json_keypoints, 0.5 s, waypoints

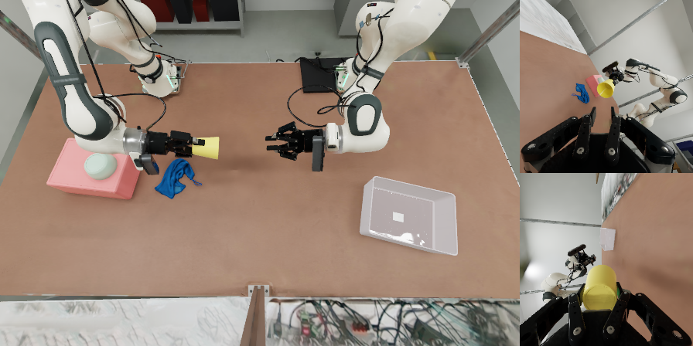R 493 -179 286, -2 97 -25, 3 -25 -97, 65. L 488 49 303, -4 -98 -17, -51 -12 85, 35. Camera 823 27 941, -34 -1 -94, 0 100 -2
{"right": {"points": [495.3, -295.4, 316.3, 491.6, -168.6, 326.9, 494.2, -190.1, 244.8]}, "left": {"points": [492.8, 167.4, 323.5, 473.7, 45.8, 326.6, 501.7, 52.6, 279.8]}}

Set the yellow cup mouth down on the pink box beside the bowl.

{"right": {"points": [485.2, -470.2, 352.0, 482.6, -362.8, 294.1, 483.5, -390.7, 259.4]}, "left": {"points": [542.1, 342.0, 366.7, 491.4, 245.0, 310.1, 536.9, 254.5, 280.1]}}
